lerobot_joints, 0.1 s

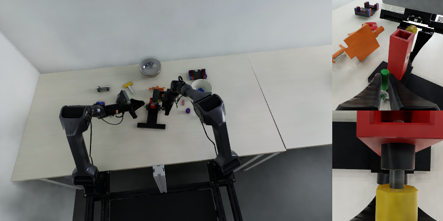R joints 27 126 -84 26 45 -74, 387 -54 27, 4 33 -94, 99 -16 -1, 15. L joints -8 124 -54 73 -60 -26, 397 71 77, 34 -86 -37, -93 -36 0, 8. Camera -156 -33 998, 47 -3 -88, -9 -100 -1
{"right_j1.pos": 27.1, "right_j2.pos": 126.5, "right_j3.pos": -84.3, "right_j4.pos": 26.3, "right_j5.pos": 44.8, "right_j6.pos": -74.4, "right_grip.pos": 15, "left_j1.pos": -7.7, "left_j2.pos": 124.5, "left_j3.pos": -54.5, "left_j4.pos": 73.2, "left_j5.pos": -59.6, "left_j6.pos": -25.7, "left_grip.pos": 8}

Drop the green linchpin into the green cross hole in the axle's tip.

{"right_j1.pos": 27.1, "right_j2.pos": 126.5, "right_j3.pos": -84.3, "right_j4.pos": 26.3, "right_j5.pos": 44.8, "right_j6.pos": -74.4, "right_grip.pos": 0, "left_j1.pos": -7.6, "left_j2.pos": 126.4, "left_j3.pos": -55.9, "left_j4.pos": 72.7, "left_j5.pos": -61.7, "left_j6.pos": -24.6, "left_grip.pos": 0}
